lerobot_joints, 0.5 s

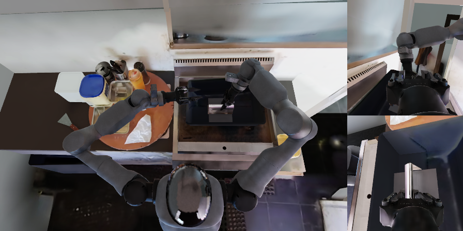R joints -116 -62 61 75 72 -15 -82, 466 -186 197, -28 35 -89, 95 0 -30, 21. L joints 144 30 -108 -107 -102 9 31, 466 -52 386, 16 -98 -9, -97 -18 17, 46. Camera -1 0 1297, 36 8 -93, 3 -100 -7
{"right_j1.pos": -116.1, "right_j2.pos": -61.6, "right_j3.pos": 61.5, "right_j4.pos": 75.1, "right_j5.pos": 71.8, "right_j6.pos": -15.3, "right_j7.pos": -81.8, "right_grip.pos": 20, "left_j1.pos": 143.5, "left_j2.pos": 30.5, "left_j3.pos": -108.4, "left_j4.pos": -106.6, "left_j5.pos": -102.1, "left_j6.pos": 9.1, "left_j7.pos": 31.2, "left_grip.pos": 45}

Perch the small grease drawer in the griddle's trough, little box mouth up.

{"right_j1.pos": -111.9, "right_j2.pos": -62.1, "right_j3.pos": 59.0, "right_j4.pos": 77.4, "right_j5.pos": 73.8, "right_j6.pos": -14.8, "right_j7.pos": -81.1, "right_grip.pos": 0, "left_j1.pos": 143.5, "left_j2.pos": 30.5, "left_j3.pos": -108.4, "left_j4.pos": -106.6, "left_j5.pos": -102.1, "left_j6.pos": 9.1, "left_j7.pos": 31.2, "left_grip.pos": 45}
